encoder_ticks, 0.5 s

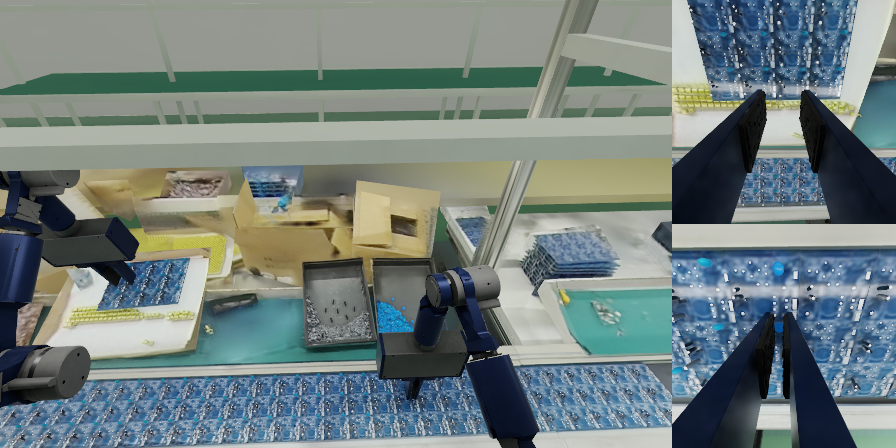R joints -72 105 78 -95 -12 115 10, 445 -155 17, 1 0 -100, 2 -100 0, 6. L joints -137 -85 89 -80 -6 114 -3, 623 471 174, 24 -4 -97, 5 -100 6, 26. Torso joints 507. Base. Camera 115 0 687, 81 -1 -59, -1 -100 -1
1226,3248,2939,967,1913,3357,2158,6,484,1078,3059,1134,1975,3349,2019,26,507,0,0,2048

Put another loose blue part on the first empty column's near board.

1226,3247,2940,976,1914,3354,2158,21,484,1078,3059,1134,1975,3349,2019,26,507,0,0,2048
